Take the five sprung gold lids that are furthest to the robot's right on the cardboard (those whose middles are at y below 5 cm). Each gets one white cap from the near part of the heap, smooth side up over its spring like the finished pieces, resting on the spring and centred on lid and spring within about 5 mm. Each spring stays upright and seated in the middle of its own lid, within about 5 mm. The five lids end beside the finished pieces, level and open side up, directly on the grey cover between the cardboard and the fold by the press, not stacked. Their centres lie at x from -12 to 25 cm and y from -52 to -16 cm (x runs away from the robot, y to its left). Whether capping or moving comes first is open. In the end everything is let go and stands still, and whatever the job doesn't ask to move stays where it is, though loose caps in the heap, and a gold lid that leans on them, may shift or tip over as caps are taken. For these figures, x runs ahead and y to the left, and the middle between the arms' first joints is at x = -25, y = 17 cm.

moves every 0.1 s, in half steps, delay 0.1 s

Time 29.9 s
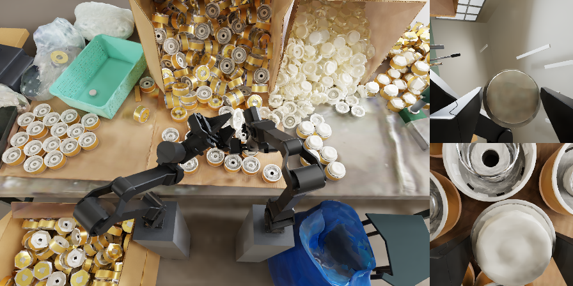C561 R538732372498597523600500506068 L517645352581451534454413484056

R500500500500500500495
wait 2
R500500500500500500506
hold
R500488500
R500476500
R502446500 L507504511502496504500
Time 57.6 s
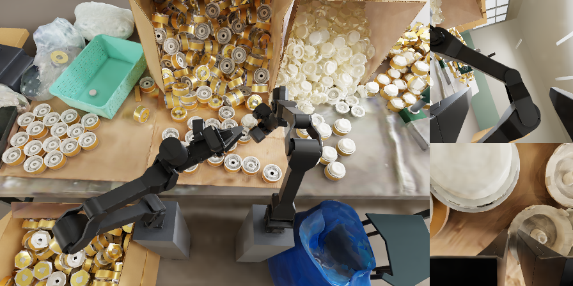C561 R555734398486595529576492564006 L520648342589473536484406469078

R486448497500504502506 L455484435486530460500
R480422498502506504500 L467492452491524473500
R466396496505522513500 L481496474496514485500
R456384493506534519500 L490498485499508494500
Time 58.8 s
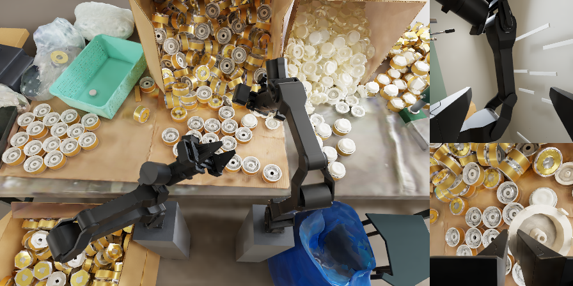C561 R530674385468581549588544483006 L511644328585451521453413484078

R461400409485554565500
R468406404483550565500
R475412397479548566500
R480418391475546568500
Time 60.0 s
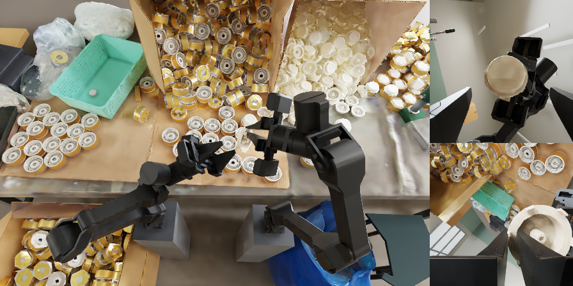C561 R521637338440557556482558421006 L511644328585451521453413484078

hold
hold
hold
L506496503
L512492505500500498500
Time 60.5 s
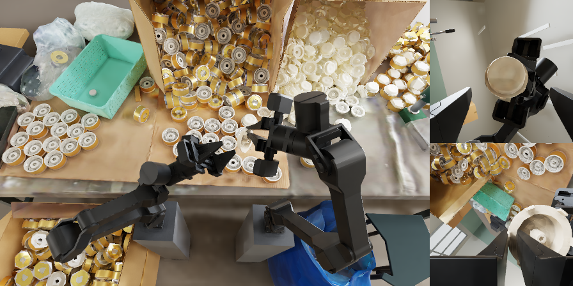C561 R521637338440557556481557420006 L511644328584451521453413484078

L523482509500498496500
L535478514501498494500
L537476514
L535478514501500494500
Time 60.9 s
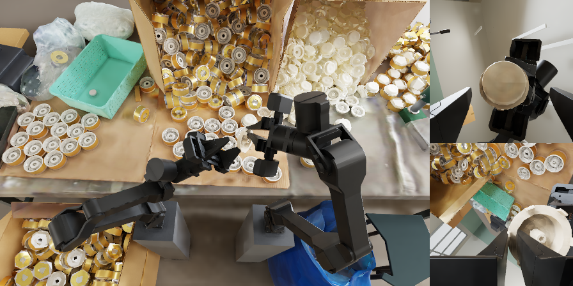C561 R521637338440557556481557420006 L517640330583448520451414483078

L523486509
L510492503
L504498502500498500476
L502500502500498500476
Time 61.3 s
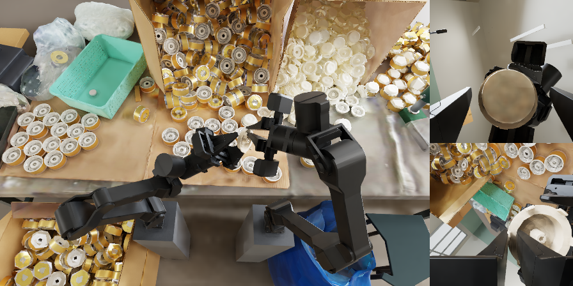C561 R521637338440557556481557420006 L521638331582447520450415484071

L500500500500500500489
hold
hold
hold
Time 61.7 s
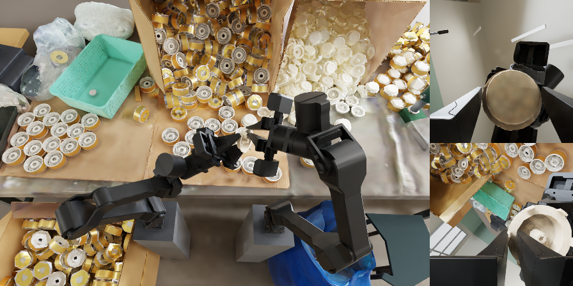C561 R521637338440557556481558420006 L521639331583448521450415484057

L500500500500500500507
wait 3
R500500500500500500516
R500500500502500500516
R500500500500498500510
L500504502
L485510510
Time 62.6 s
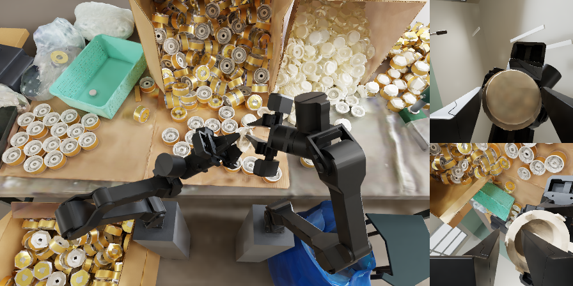C561 R521637338440557556481558420021 L521638332582447521450415483057

L470518517
R506500505500504500500 L472516513
R511500511500510500500 L481510510
R531504533503520494500 L491504505
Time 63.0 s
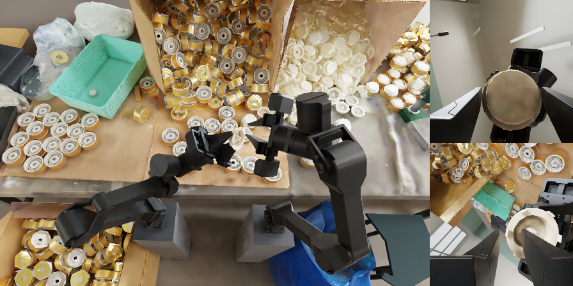C561 R522637338440557556481558421021 L516641334582447521449415484057

R547508553503528490500 L498504502
R540522577505516476500
R527534589504502464500
R517560608499488452500
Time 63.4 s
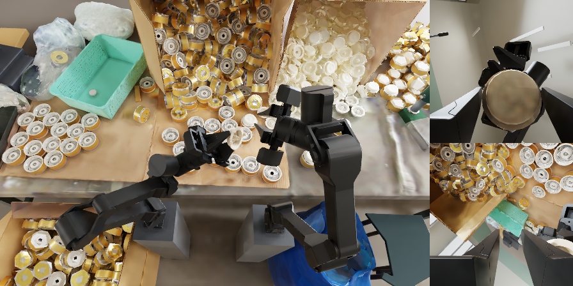C561 R529639349454560565477563426021 L515641335582447521449415484057

R512576616496480447500
R508592615492472445540
R508596610492470445540
R511606600488468446540
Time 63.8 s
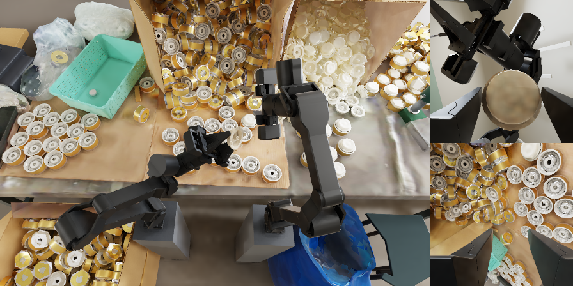C561 R531656373470577556512562422046 L515641335582447521449415484057

R514614594485466448526
R515624584483462450512
R516626576481460452500
R517634562479458453500
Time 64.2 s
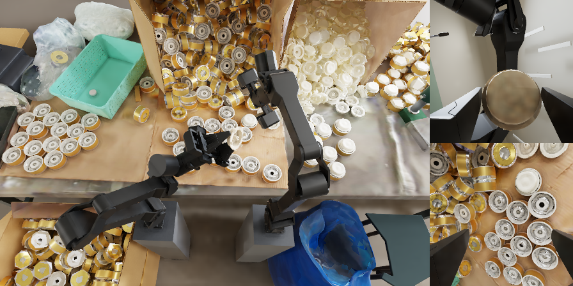C561 R533680390487590542551543426082 L515641335582447521449415484057

R520638554477456453500
R520628540478458459500
R519614528478462465500
R514582516482472478500
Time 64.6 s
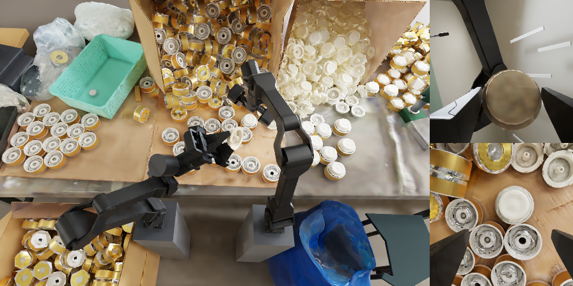C561 R536707399504596527581513442082 L515641335582447521449415484057

R511554509488480485500
R508528505495490493500
R506514503496496498500
R504506498
